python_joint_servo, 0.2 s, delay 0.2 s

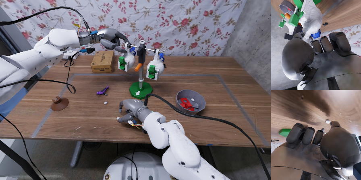R joints -61 -22 -46 -119 -59 -31 24, 414 105 36, 4 48 -88, -100 5 -2, 33, tips -41 -139 236, -40 -182 236, -13 -138 139, 5 -143 129, 24 -148 124. L joints -3 25 45 -24 -6 -56 -40, 651 74 253, -27 -72 -64, 94 -35 0, 20, tips -54 153 223, -54 183 224, -25 148 130, -6 152 122, 13 163 111. Camera 111 24 538, 69 1 -73, 0 -100 -1
right.servo_j([-1.070, -0.377, -0.800, -2.072, -1.031, -0.538, 0.425])
right.gripper.move(0.033)
right.move_thumb(-0.041, -0.139, 0.236)
right.move_index(-0.040, -0.182, 0.236)
right.move_middle(-0.013, -0.138, 0.139)
right.move_ring(0.005, -0.143, 0.129)
right.move_little(0.024, -0.148, 0.124)
left.servo_j([-0.052, 0.432, 0.787, -0.417, -0.110, -0.972, -0.698])
left.gripper.move(0.020)
left.move_thumb(-0.054, 0.153, 0.223)
left.move_index(-0.054, 0.183, 0.224)
left.move_middle(-0.025, 0.148, 0.130)
left.move_ring(-0.006, 0.152, 0.122)
left.move_little(0.013, 0.163, 0.111)

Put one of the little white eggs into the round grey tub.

right.servo_j([-1.064, -0.354, -0.815, -2.023, -1.031, -0.528, 0.394])
right.gripper.move(0.028)
right.move_thumb(-0.040, -0.142, 0.235)
right.move_index(-0.040, -0.180, 0.236)
left.gripper.move(0.000)
left.move_thumb(-0.055, 0.153, 0.223)
left.move_index(-0.054, 0.182, 0.224)
